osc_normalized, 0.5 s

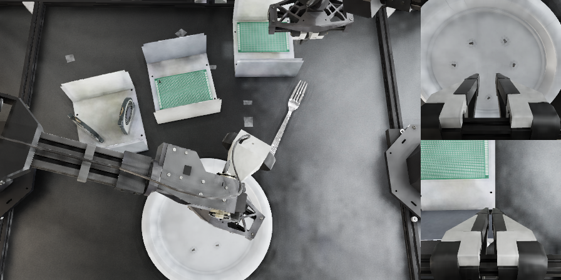R 270 -182 92, 8 -3 -100, 2 -100 4, 3. L -81 -8 72, 2 2 -100, -50 -86 -3, 19. Camera -161 11 788, 29 -1 -96, 0 -100 1

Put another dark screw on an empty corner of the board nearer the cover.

[0.060, 0.009, -0.184, 0.003, -0.002, 0.005, 1.00, -0.090, -0.092, -0.144, 0.002, 0.006, -0.021, 0.39]
